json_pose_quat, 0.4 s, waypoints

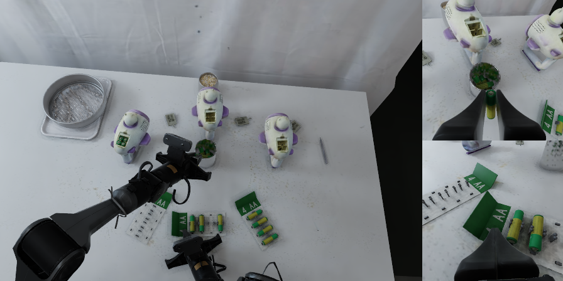R 209 50 12, 72 43 -54, 52 -86 1, 0. L 401 41 140, 66 -41 -63, -37 -91 20, 13. Camera 14 -20 1003, 46 2 -89, 9 -100 2
{"right": {"position": [0.209, 0.050, 0.012], "rotation": [0.125, -0.845, -0.238, -0.462], "gripper": 0.000}, "left": {"position": [0.401, 0.041, 0.140], "rotation": [0.171, 0.893, -0.134, 0.395], "gripper": 0.013}}

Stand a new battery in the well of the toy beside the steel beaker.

{"right": {"position": [0.206, 0.048, 0.006], "rotation": [0.117, -0.853, -0.243, -0.447]}, "left": {"position": [0.463, 0.064, 0.190], "rotation": [0.132, 0.793, -0.186, 0.565], "gripper": 0.000}}
